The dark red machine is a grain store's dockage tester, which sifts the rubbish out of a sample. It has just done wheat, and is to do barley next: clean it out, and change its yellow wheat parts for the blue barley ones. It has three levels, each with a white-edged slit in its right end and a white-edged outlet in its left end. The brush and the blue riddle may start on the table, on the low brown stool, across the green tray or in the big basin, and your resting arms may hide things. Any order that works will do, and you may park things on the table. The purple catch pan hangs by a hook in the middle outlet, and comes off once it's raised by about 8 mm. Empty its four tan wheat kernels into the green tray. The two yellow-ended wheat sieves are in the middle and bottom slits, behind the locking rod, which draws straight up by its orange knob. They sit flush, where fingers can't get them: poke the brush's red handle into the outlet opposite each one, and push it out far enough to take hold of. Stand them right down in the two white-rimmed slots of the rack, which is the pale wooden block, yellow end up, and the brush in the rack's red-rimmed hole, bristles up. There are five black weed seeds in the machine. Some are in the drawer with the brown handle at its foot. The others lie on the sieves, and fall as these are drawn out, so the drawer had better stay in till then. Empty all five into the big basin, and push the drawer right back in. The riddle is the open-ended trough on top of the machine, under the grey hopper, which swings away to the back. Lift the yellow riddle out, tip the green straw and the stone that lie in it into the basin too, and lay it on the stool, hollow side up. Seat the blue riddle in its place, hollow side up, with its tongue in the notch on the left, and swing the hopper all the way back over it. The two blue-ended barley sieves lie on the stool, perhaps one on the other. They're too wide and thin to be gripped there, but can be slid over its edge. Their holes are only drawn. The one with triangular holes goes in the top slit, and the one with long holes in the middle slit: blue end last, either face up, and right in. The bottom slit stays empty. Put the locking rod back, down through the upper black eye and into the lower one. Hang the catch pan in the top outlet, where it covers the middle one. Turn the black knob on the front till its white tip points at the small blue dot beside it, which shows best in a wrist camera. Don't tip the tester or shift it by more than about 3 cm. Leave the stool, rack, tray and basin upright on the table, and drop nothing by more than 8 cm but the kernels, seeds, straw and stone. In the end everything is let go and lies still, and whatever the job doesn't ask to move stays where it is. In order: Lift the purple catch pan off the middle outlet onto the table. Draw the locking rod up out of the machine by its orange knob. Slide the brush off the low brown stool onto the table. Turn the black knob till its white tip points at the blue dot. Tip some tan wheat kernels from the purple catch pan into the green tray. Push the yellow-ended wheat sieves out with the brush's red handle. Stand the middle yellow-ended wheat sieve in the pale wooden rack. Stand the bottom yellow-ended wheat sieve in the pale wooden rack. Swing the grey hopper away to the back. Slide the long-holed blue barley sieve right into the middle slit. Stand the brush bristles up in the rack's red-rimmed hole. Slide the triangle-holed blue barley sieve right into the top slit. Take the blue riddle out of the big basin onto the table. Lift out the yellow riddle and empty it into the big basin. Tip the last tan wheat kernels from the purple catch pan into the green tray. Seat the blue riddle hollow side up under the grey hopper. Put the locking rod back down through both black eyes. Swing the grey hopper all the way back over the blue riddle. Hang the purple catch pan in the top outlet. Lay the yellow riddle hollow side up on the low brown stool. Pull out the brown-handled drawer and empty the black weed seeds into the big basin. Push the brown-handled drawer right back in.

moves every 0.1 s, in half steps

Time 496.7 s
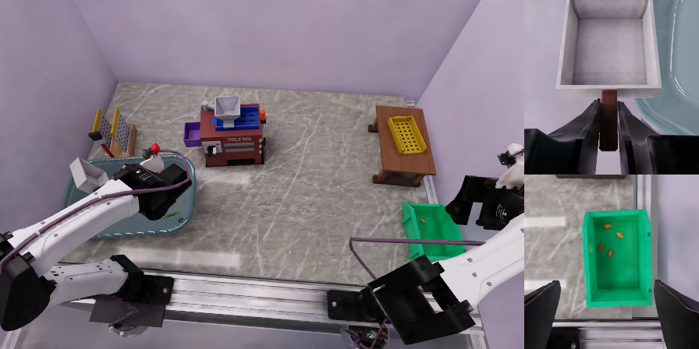C561 R618656316505572570600501492085 L403668330424536554546588507014

L510496517621450419490
L510492519623450419490
L513490521623450419490
L513490521623450419490
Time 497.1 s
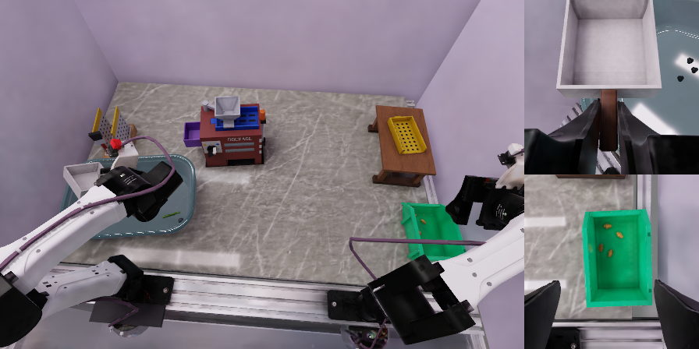C561 R618656316505572570600501492085 L403669330424534555564551557014

L511488521621450419490
L539488520585474435490
L567490520549498452490
L575494519521514471490
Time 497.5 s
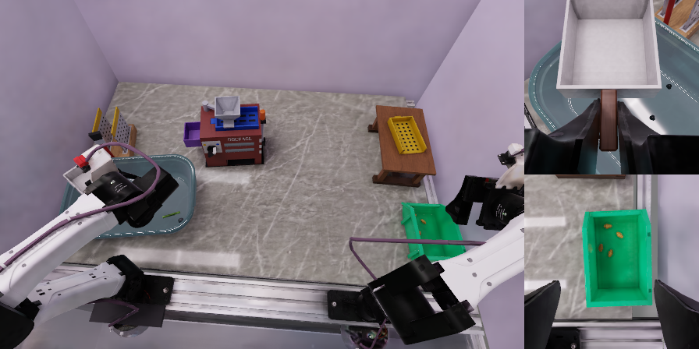C561 R618656316505572570600501492085 L407668331427533560565508575014

L589492521507524477490
L593494517497528476490
L586496512493526479490
L596498511489530477490
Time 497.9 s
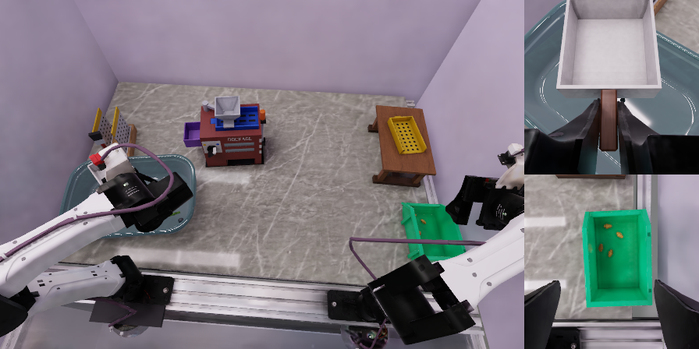C561 R618656316505572570600501492085 L418667333439536570576504565014

L600500510485532480490
L594502509486530482490
L602502510486534482490
L608502511484536482490
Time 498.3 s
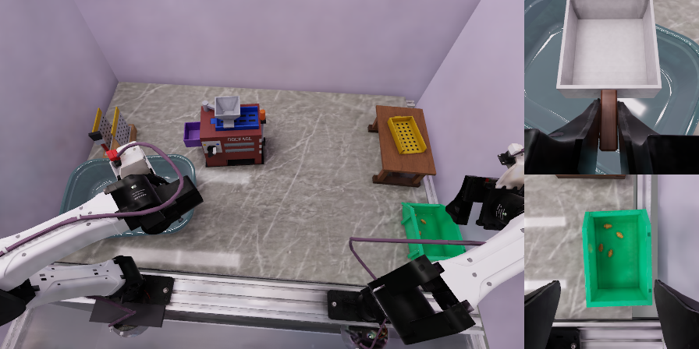C561 R618656316505572570600501492085 L428667333451542576585505552014

L604500512485534480490
L612502513485534480490
L618504512487532479490
L630506511488534481490
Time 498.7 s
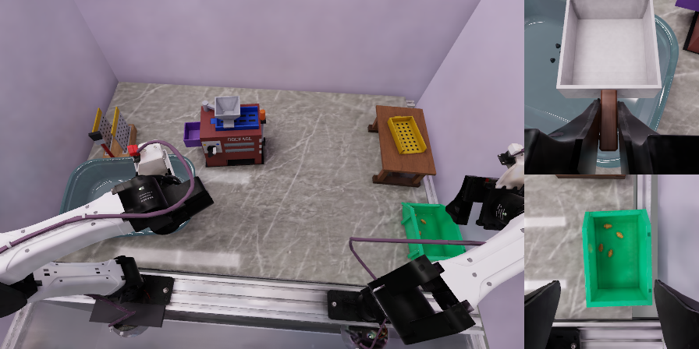C561 R618656316505572570600501492085 L440667334464547580592506538014

L610504509490526481490
L608508507492520481490
L609510505494516481490
L625514503494516481490
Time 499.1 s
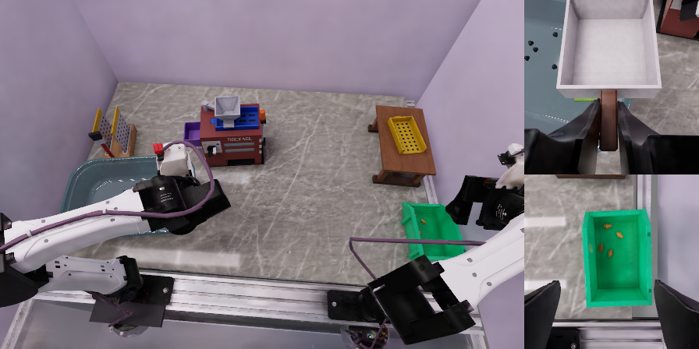C561 R618656316505572570600501492085 L451669335472550582596507529014

L611512503493512479490
L611514501495508476490
L613512501495504476490
L627516499495506476490
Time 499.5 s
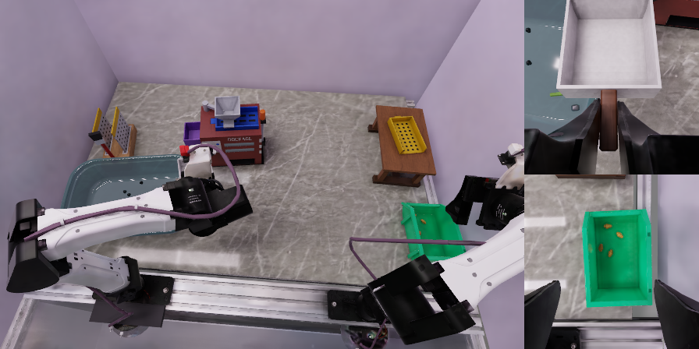C561 R618656316505572570600501492085 L464672335476551582597508523014

L609516499495504476490
L599530502495504476490
L595538507495502476490
L608548513495504476490
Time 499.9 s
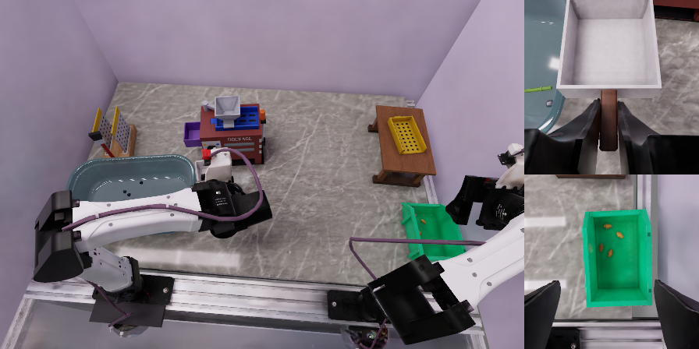C561 R618656316505572570600501492085 L473677335478552583597508522014

L600540510495504478490
L587550518495502476490
L576554525497502476490
L572566532497500476490
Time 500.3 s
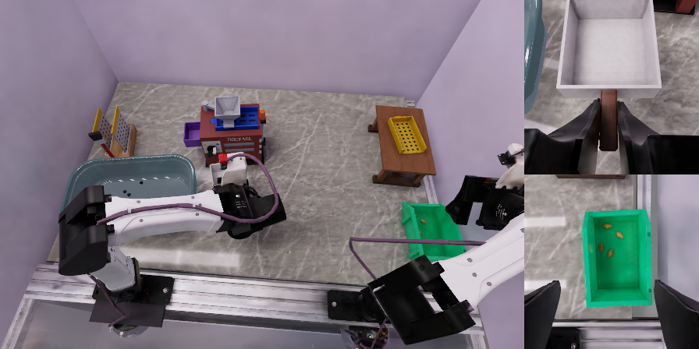C561 R618656316505572570600501492085 L481684337480552583598504521014

L564566527496502480490
L548568530494502487490
L540562529492502487490
L536554532494502487490
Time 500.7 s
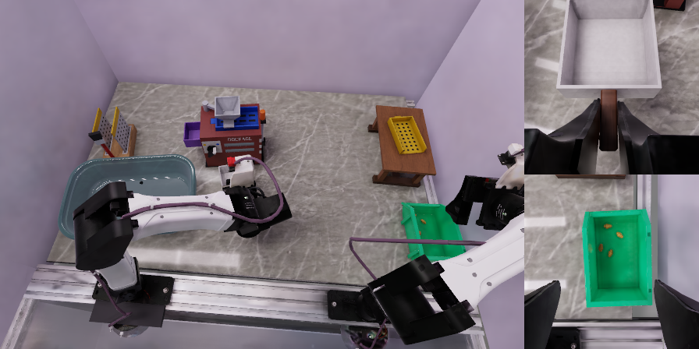C561 R618656316505572570600501492085 L485692341481552583598502521014

L536550528495502489490
L533542520495502489490
L530536518495502489490
L526532517493502489490
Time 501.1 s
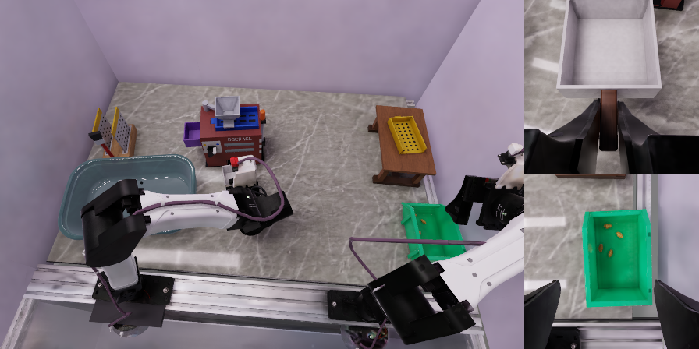C561 R618656316505572570600501492085 L487696344482552583598501521014

L522532519493502491490
L520532520493502491490
L520534520493504491490
L520532518493504491490
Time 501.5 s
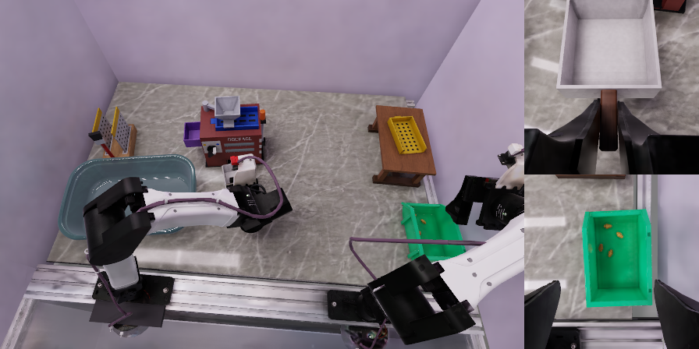C561 R618656316505572570600501492085 L486698346481552583598501521014

L524528513493504491490
L526522511495502491490
L525520507495502491490
L523518505495502491490
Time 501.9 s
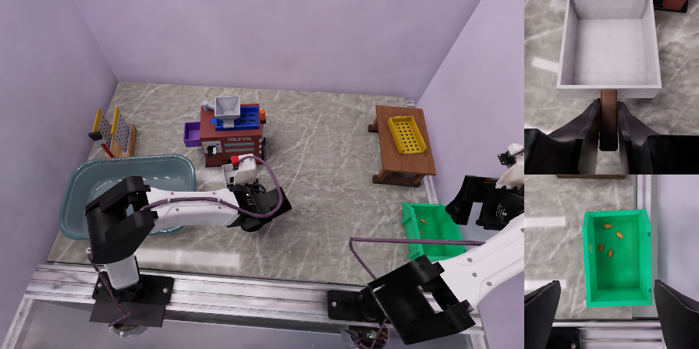C561 R618656316505572570600501492085 L486699347481553583598502521014

L523516505495502489490
L523514507495502489490
L521512506495502491490
L515510504495502495490
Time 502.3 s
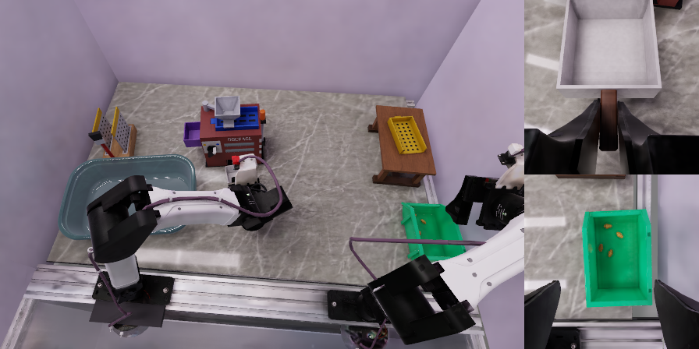C561 R618656316505572570600501492085 L488701347483555582598499521014

L510504503
L508498501
L504494502
L502494504
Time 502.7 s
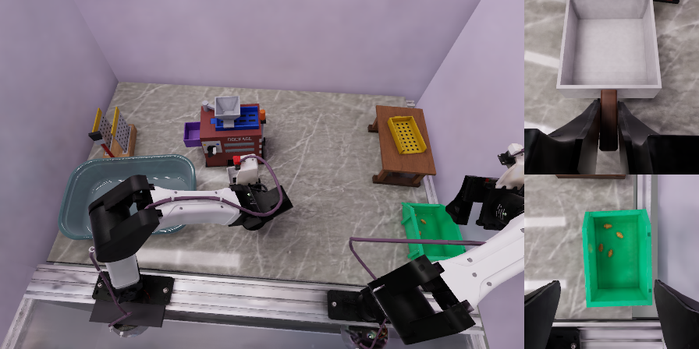C561 R618656316505572570600501492085 L489702347484556581598499520014

L502494504
L502494504
L502494502
L502494502
L502494502
L502494502
L500496502
L498498500
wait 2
L497502506498500500490
L495506513
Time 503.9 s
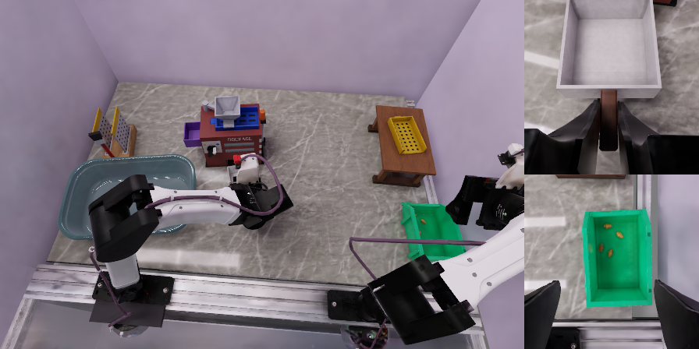C561 R618656316505572570600501492085 L489701348484556581598498520014

L497506512
L501506508
L505506505
L507506507
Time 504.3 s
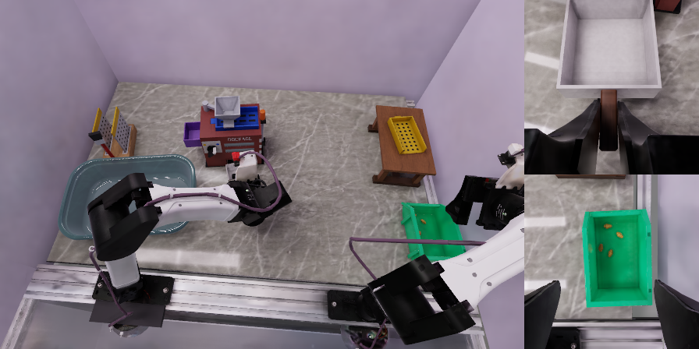C561 R618656316505572570600501492085 L488701349484556581598499520014

L505504509
L505500511
L509494509
L513486507
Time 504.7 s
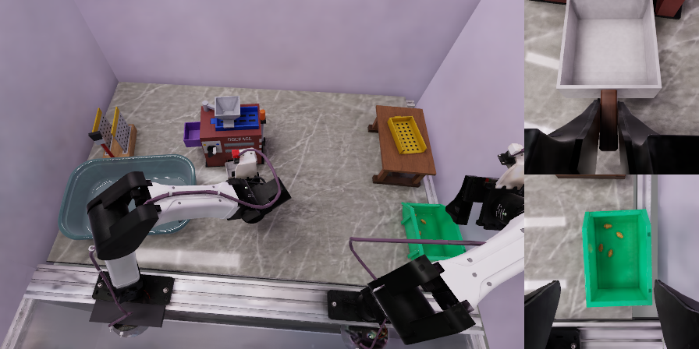C561 R618656316505572570600501492085 L488700351483556581598499520014

L512488503
L508490503
L511496505504502498490
L515500506508502499490
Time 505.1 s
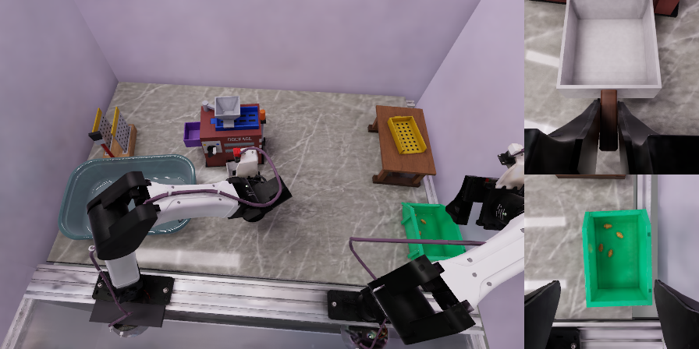C561 R618656316505572570600501492085 L489700351484557581598500519014

L515506508510504499490
L513510508514504498490
L509512507518504500490
L502514504520504502490
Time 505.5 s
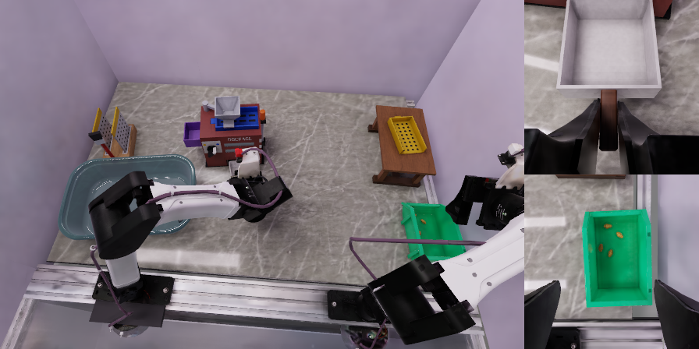C561 R618656316505572570600501492085 L490701352486555582598499518014

L498516504521504504490
L498514504523504503490
L500514500523504503490
L500514498523504503490
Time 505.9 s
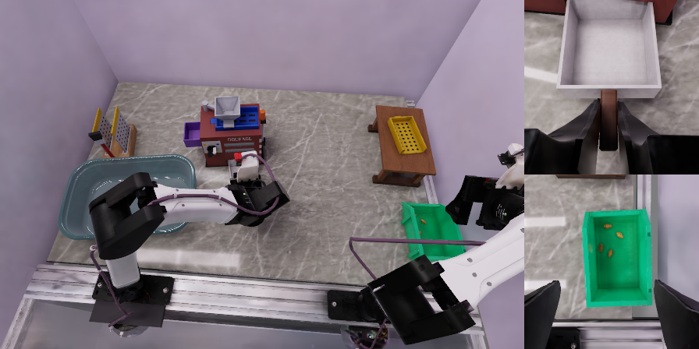C561 R618656316505572570600501492085 L489703353487549586599499516014

L502510498518504502490
L502508498514502502490
L504504498510502501490
L504504498508502501490
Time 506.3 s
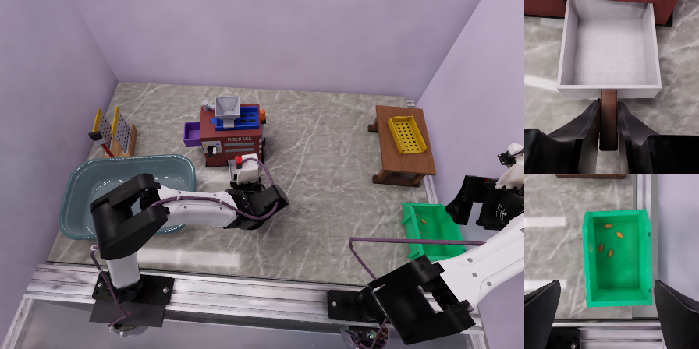C561 R618656316505572570600501492085 L489704353487546588599500515014

L502504502508500499490
L501504506508500499490
L501504510508500499490
L500504514508500499490
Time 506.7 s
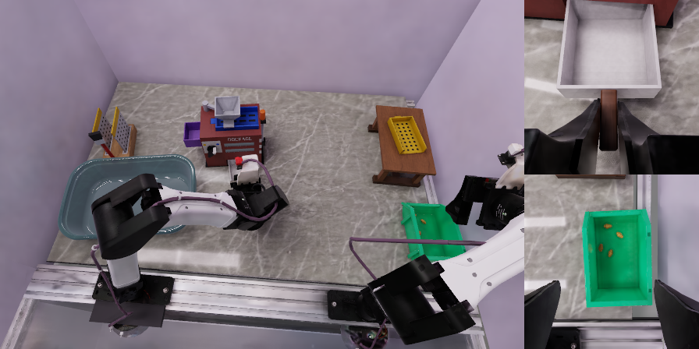C561 R618656316505572570600501492085 L489704354487544589599500515014

L501502512508502497490
L505500507506502497490
L507498505505502495490
L507498505503500496490
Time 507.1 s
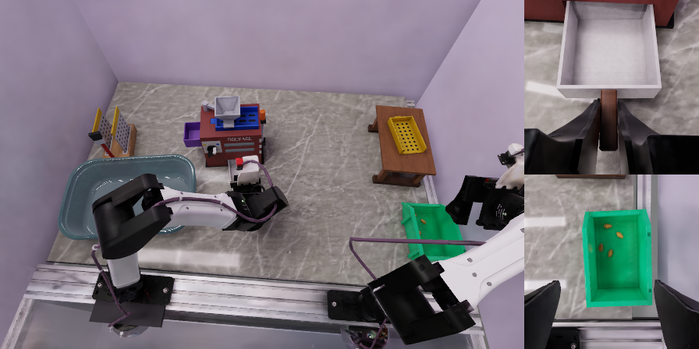C561 R618656316505572570600501492085 L488705354487543589599501514014

L507498505503500496490
L507498505503500494490
L507498505503500496490
L507498505503500496490
L507496505503500496490
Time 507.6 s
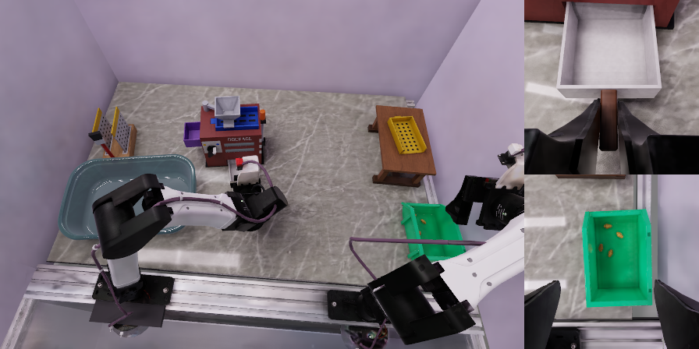C561 R618656316505572570600501492085 L488705354487543590599501514014

L506496503
L506496503
L508496501
L508496501
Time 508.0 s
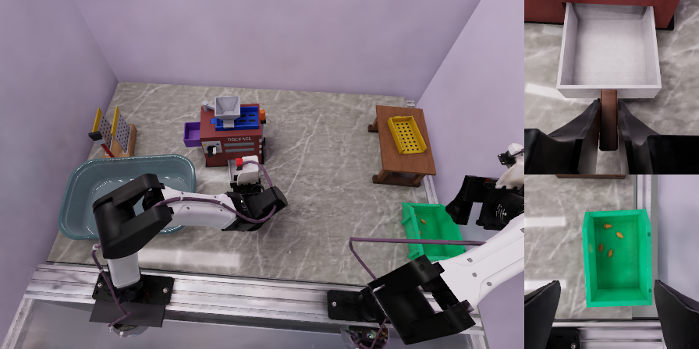C561 R618656316505572570600501492085 L488705355487542590599501514014

L514492512507504493490
L519488524513510490490
L514492529515512490490
L512492529513512490490
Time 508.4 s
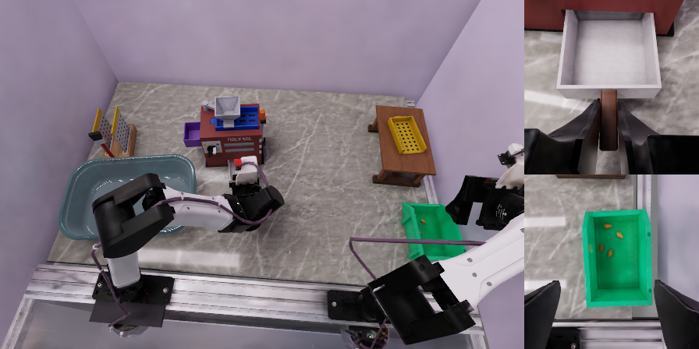C561 R618656316505572570600501492085 L488706357489538592599500512014

L509494527511514493490
L507496525509514495490
L508498531505514495490
L508498533503512496490
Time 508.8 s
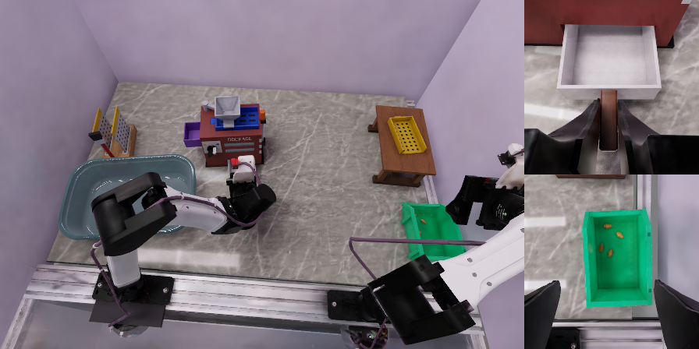C561 R618656316505572570600501492085 L486706361493534594600499508014

L510498531502510496490
L507502523500510498490
L504504518498508498490
L500506516498506498490
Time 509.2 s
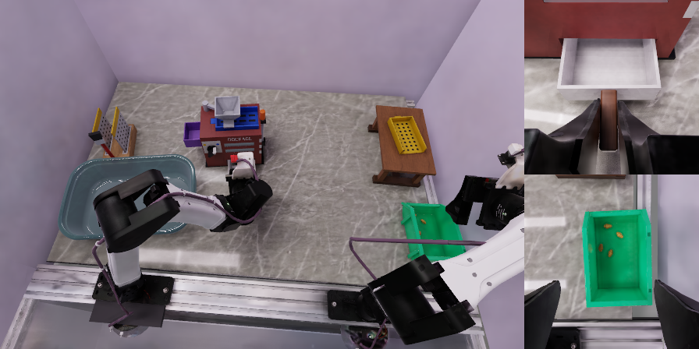C561 R618656316505572570600501492085 L486706364494532595600499507014

L498508516496504498490
L494512517
L494512515
L495510511494504501490
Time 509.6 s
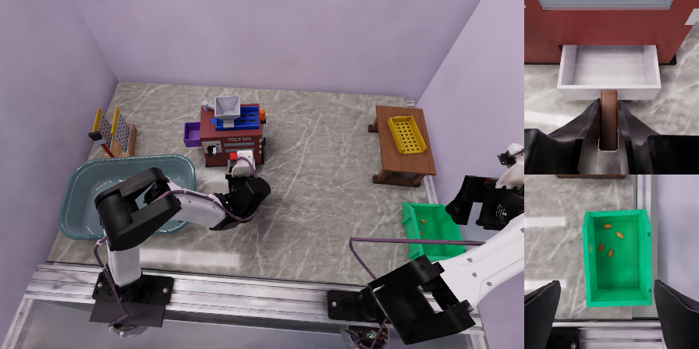C561 R618656316505572570600501492085 L486707365494532595600499506014

L495510507
L497510504
L496510502
L496510502
L496510502
L496510502
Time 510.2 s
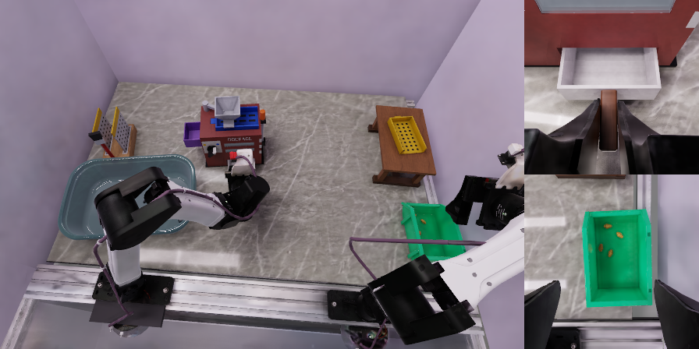C561 R618656316505572570600501492085 L485707366495532595600499506014

L496510500
L497508494
L499508494
L499508492
L499508492
L499508492
L499508494498500500527
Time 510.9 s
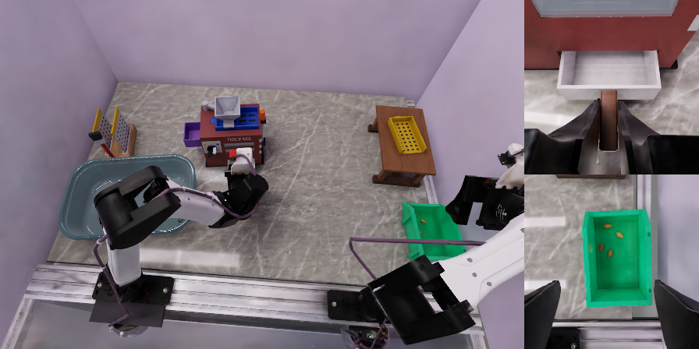C561 R618656316505572570600501492085 L485707367496533594600498505014

L499508494498500500527
L497506494498500500525
L495504495
L496504497
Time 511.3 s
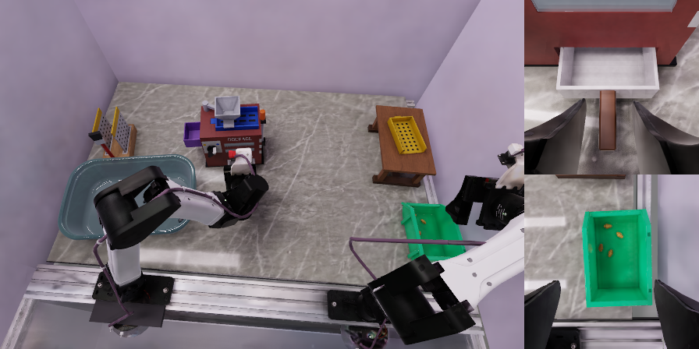C561 R618656316505572570600501492085 L485708367496534594600497505040

L496502497
L496500497
L496500497
L496500498
L496500515
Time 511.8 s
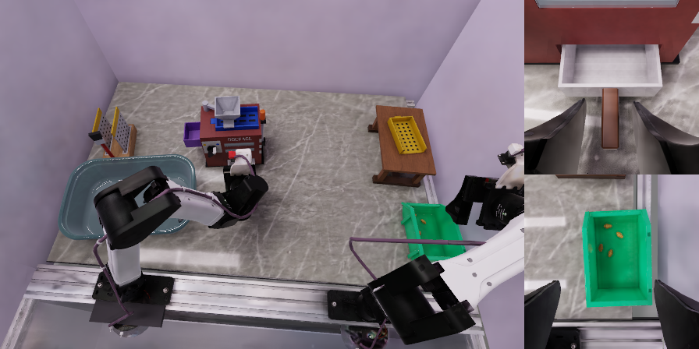C561 R618656316505572570600501492085 L485708366496534594600498505040

L496498533
L498498547504500502500
L500498554
L510496553
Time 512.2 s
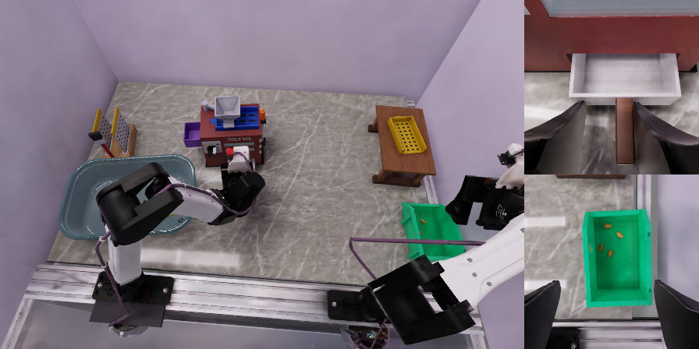C561 R618656316505572570600501492085 L482710370493535594600501507040

L520488548505504495500
L524482546507504493500
L521482544507504493500
L518482536505504493500
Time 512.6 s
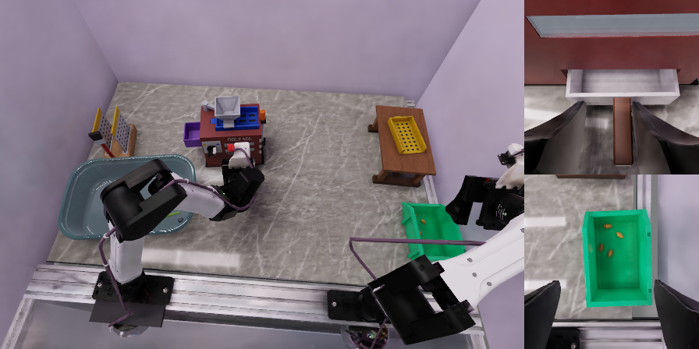C561 R618656316505572570600501492085 L482710373494534594600501506040

L518484536505504495500
L516484536505502495500
L519482538505502493500
L516484534505502493500
